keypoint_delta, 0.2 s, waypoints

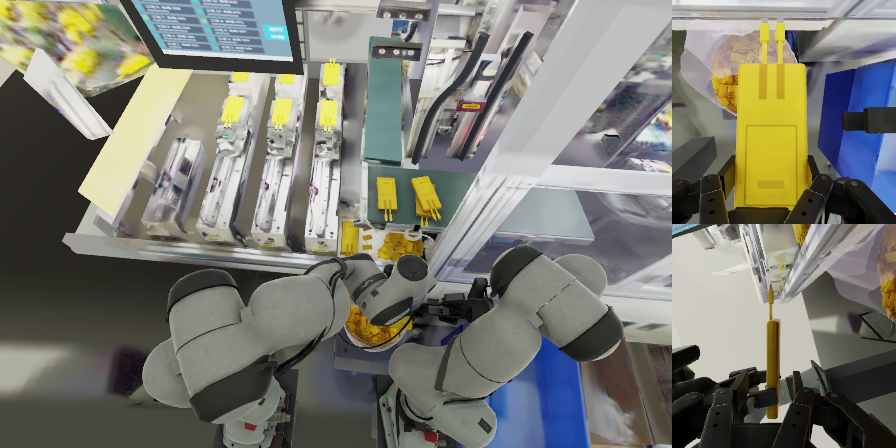R 311 1030 329, -99 10 13, 6 96 -26, 48. L 215 1026 297, 11 99 -2, 99 -11 -12, 69. Camera 1206, 1 85 52, 100 -2 0

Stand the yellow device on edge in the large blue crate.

R501500501500495501500504498 L497500501461504505540496496
